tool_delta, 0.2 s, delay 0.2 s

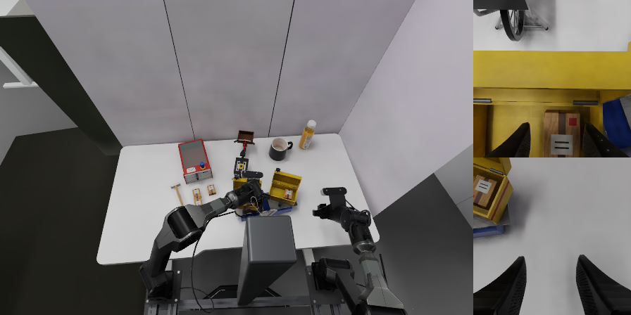R 343 895 355, -4 86 52, 100 0 8, 40. L 60 946 427, 3 94 34, 99 1 -12, 41. Camera 1072, 0 84 55, 100 0 0

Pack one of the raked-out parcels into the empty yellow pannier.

R500500500500500500499 L503502490498500500499
